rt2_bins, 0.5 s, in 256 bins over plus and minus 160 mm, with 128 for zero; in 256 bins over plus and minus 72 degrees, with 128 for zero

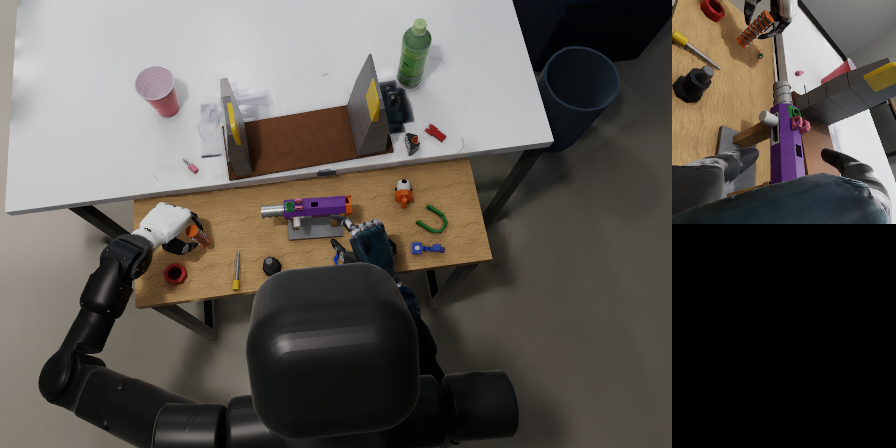R 367 -32 124, 50 79 -36, 65 -7 76, 48, tips -20 91 158, -25 158 173, -25 101 110, -42 106 103, -57 111 98. L 421 273 25, -12 -35 -93, 92 -38 3, 27, tips 7 93 165, 4 135 180, 26 102 112, 42 102 104, 58 110 101. Camera 7 -12 1219, 32 -2 -95, -11 -99 -1

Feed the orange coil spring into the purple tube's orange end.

0 128 128 128 128 128 128 72 128 128 128 128 128 128 128 128 128 128 128 128 128 128 128 101 91 178 86 138 135 255 128 128 128 128 128 128 128 128 128 128 128 128 128 128 128
